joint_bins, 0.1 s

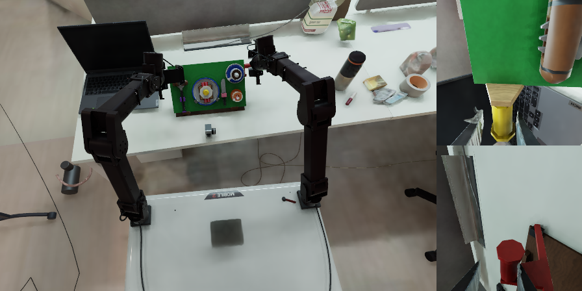R joints 12 122 101 -20 -1 97, 579 -170 129, 71 18 -68, -69 -1 -73, 34. L joints -16 107 84 -16 -15 83, 526 210 163, 77 3 -63, -63 1 -77, 32. Camera -198 31 886, 46 -3 -89, -10 -100 -2

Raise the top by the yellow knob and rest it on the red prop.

129 122 125 124 135 125 96 126 120 121 128 128 120 95
